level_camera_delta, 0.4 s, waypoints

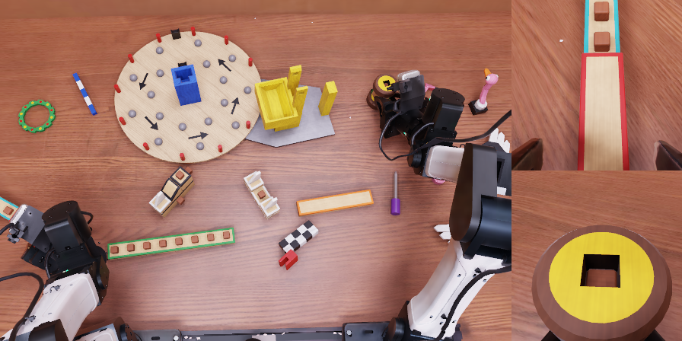R 300 854 461, -28 52 81, 95 0 32, 31. L -399 843 159, -72 59 36, 47 3 88, 61. Camera 895, 1 95 33, 100 -1 0

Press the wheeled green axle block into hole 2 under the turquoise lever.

R500500500500500500469 L488507510502499500501
